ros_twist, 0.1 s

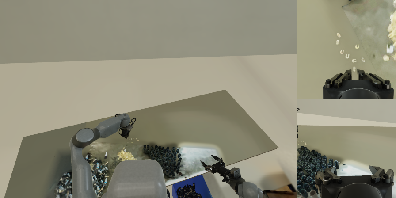R 290 -458 238, 75 31 -58, 37 -93 -1, 89. L 577 117 25, 0 0 -100, -82 57 0, 16. Camera -46 -69 1236, 67 -2 -75, -4 -100 -1

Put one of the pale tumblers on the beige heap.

right_twist: {linear: {x: 0.000, y: 0.000, z: 0.000}, angular: {x: 0.00, y: 0.00, z: 0.00}}
right_gripper: {position: 0.089}
left_twist: {linear: {x: 0.004, y: -0.003, z: -0.023}, angular: {x: 0.00, y: 0.00, z: 0.00}}
left_gripper: {position: 0.016}
